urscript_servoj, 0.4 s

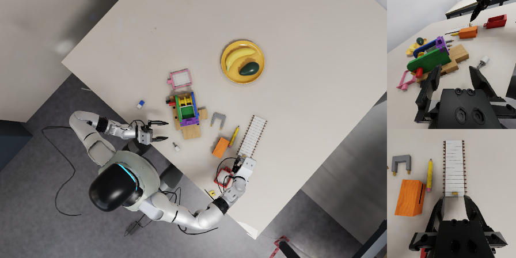R joints -38 -67 50 30 66 23 26, 364 -280 44, 65 27 -71, 37 -93 -1, 41. L joints 2 68 -57 -34 -13 -3 22, 210 49 65, 72 -65 -26, -69 -60 -40, 61. Camera 266 -65 1327, 3 3 -100, 71 -70 0
servoj([-0.6699, -1.1722, 0.8743, 0.5181, 1.1566, 0.3964, 0.4615]) # right
rq_move(127) # right
servoj([0.0333, 1.1856, -0.9943, -0.6002, -0.2212, -0.0553, 0.3801]) # left
rq_move(67) # left

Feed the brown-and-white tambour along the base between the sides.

servoj([-0.7058, -1.0166, 0.9093, 0.7403, 1.0750, 0.3050, 0.5130]) # right
rq_move(149) # right
rq_move(69) # left
